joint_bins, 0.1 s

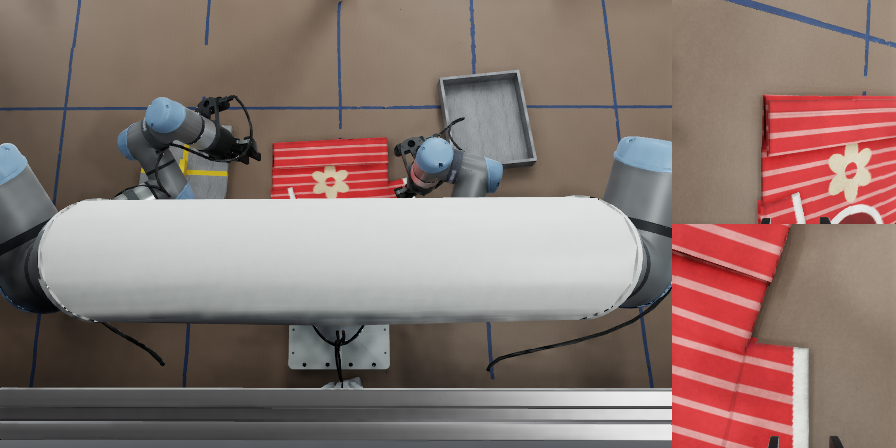R joints 23 -73 110 -84 105 52, 317 -211 55, 0 0 -100, 35 -94 0, 38. L joints -40 -101 -102 -139 -128 -81, 394 225 143, -1 -51 -86, 3 -86 51, 37. Camera -155 -6 1602, 25 1 -97, -1 -100 -1

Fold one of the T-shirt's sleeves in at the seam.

128 128 127 129 128 128 107 128 128 128 128 128 128 106
